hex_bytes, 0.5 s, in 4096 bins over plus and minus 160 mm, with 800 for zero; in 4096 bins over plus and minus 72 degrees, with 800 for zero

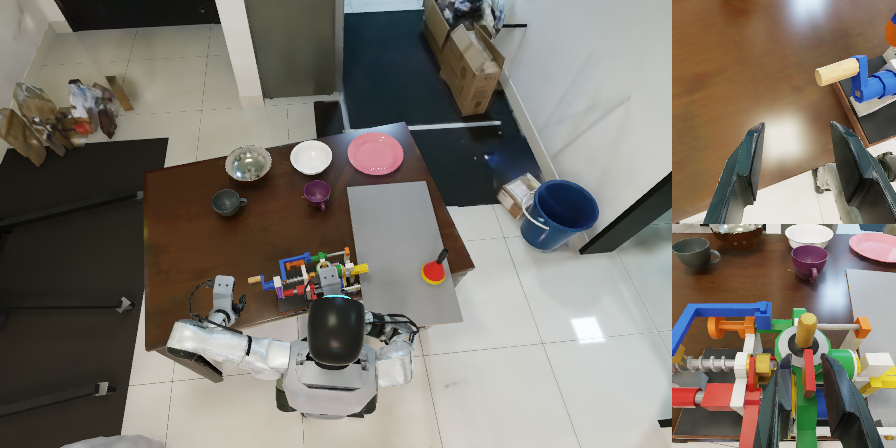R -24 1075 467, -19 33 92, 98 0 21, 22. L -288 1086 404, 10 62 78, 99 0 -12, 49. Camera 1235, 0 86 51, 100 0 0

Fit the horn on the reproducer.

AD89888D37948F780A7CE80080080080080080061C
